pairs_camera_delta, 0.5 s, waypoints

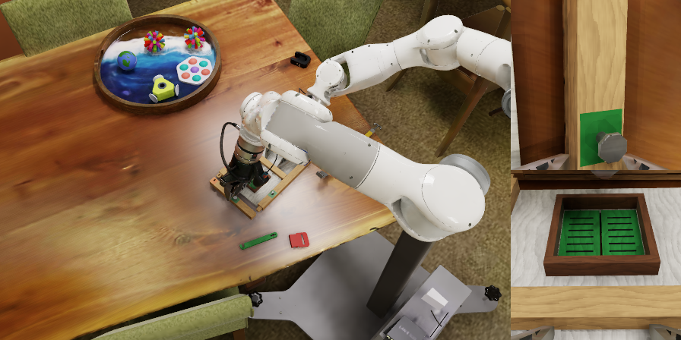R 55 -30 1400, -58 80 14, -73 -59 35, 43. L -68 70 1336, -28 72 63, -63 36 -69, 22. Camera 1204, 0 -51 -86

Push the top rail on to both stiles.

R: position x=+1 y=+0 z=+0 grip=+1 | L: position x=+0 y=+1 z=+2 rotation rx=+0.4 ry=+0.1 rz=+0.3 grip=+15
